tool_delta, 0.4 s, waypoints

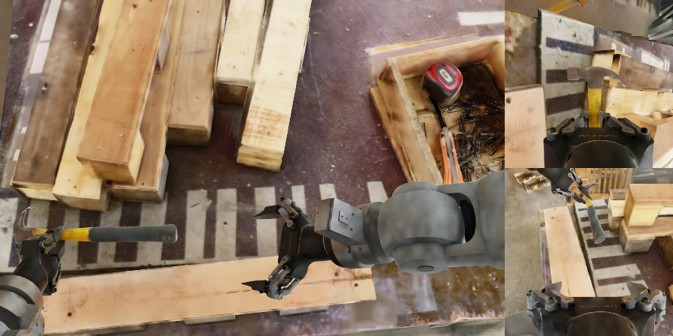R -6 813 208, -68 72 11, 16 0 99, 101. L -314 864 248, 0 71 70, -6 -70 71, 18. Camera 979, 0 92 39, 100 0 0

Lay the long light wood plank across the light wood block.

R494533452485503514501 L513474562541515496482
